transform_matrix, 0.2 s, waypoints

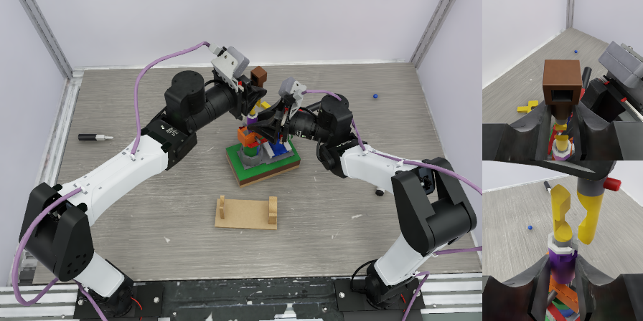R 363 -23 217, 36 93 -2, 93 -36 -1, 24. L 376 -30 324, 62 -79 -3, -79 -62 -1, 20. Camera -182 16 959, 51 -1 -86, -3 -100 -1
right matrix: 0.011 0.934 0.357 0.363 0.012 -0.357 0.934 -0.023 1.000 -0.006 -0.015 0.217; gripper: 0.024
left matrix: 0.012 -0.787 0.617 0.376 -0.026 -0.617 -0.786 -0.030 1.000 -0.007 -0.027 0.324; gripper: 0.020

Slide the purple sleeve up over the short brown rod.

right matrix: 0.004 0.936 0.353 0.363 0.005 -0.353 0.936 -0.023 1.000 -0.002 -0.006 0.220; gripper: 0.018
left matrix: 0.020 -0.783 0.622 0.375 -0.026 -0.622 -0.782 -0.026 0.999 0.000 -0.033 0.322; gripper: 0.007
